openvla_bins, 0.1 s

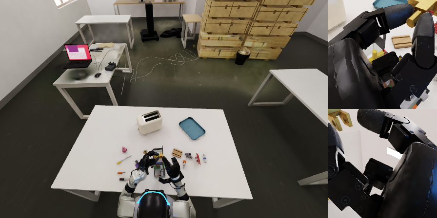R 3 321 858, -41 -59 70, -28 -64 -71, 29, tips 4 66 131, 3 104 127, -40 44 61. L -36 319 883, 95 -32 -7, 17 68 -71, 10, tips -1 -79 128, -1 -93 131, -41 -42 56. Camera 1088, 0 -67 -74

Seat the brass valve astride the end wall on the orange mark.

127 127 130 128 128 128 96 128 128 128 128 128 128 128 128 128 128 128 128 128 128 128 0 128 128 128 128 128 128 128 128 128
